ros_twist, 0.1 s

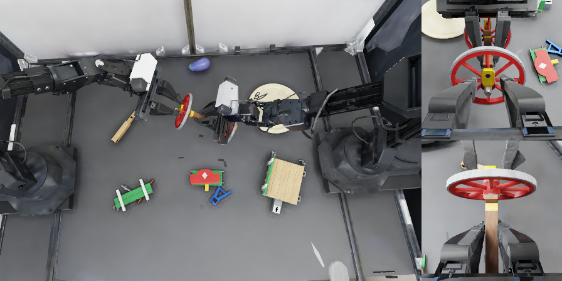R 130 -11 126, 23 85 -47, 97 -26 0, 14. L 144 43 170, -22 -79 -57, -97 26 1, 29. Camera -162 -30 810, 31 -1 -95, -6 -100 -1

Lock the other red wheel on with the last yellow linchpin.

right_twist: {linear: {x: 0.040, y: 0.002, z: -0.003}, angular: {x: -0.19, y: 0.47, z: -0.27}}
right_gripper: {position: 0.000}
left_twist: {linear: {x: 0.022, y: 0.111, z: 0.097}, angular: {x: -0.02, y: -0.06, z: -0.02}}
left_gripper: {position: 0.030}
